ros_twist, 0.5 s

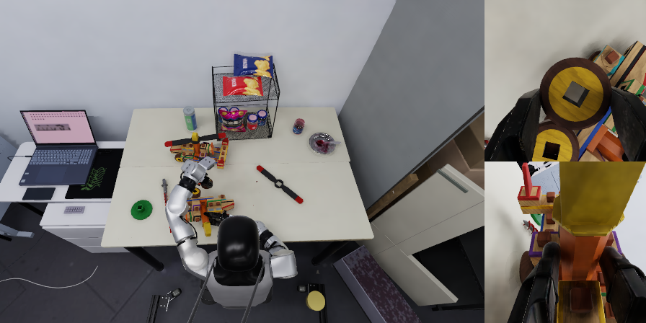R 230 138 95, 18 98 8, 37 -15 92, 28. L 365 145 151, 14 -26 -96, -59 -79 13, 51. Camera -157 8 1169, 53 -2 -85, -1 -100 2

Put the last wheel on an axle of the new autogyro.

right_twist: {linear: {x: 0.000, y: 0.000, z: 0.000}, angular: {x: 0.00, y: 0.00, z: 0.00}}
right_gripper: {position: 0.000}
left_twist: {linear: {x: -0.022, y: -0.031, z: -0.037}, angular: {x: 0.08, y: 0.13, z: -0.16}}
left_gripper: {position: 0.011}
